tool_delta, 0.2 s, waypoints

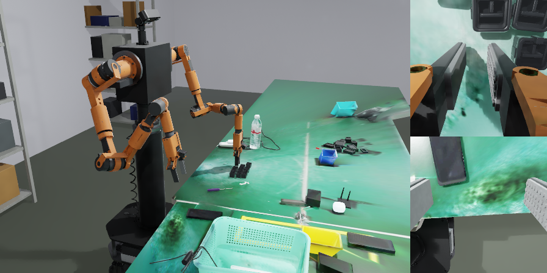R -104 695 1396, 21 97 -7, -33 0 -94, 72. L 189 877 1962, 0 100 -1, -35 0 -94, 19. Camera 909, 0 34 94, 100 0 0

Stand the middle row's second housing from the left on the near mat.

R500500500500500500500 L500507509500500500501
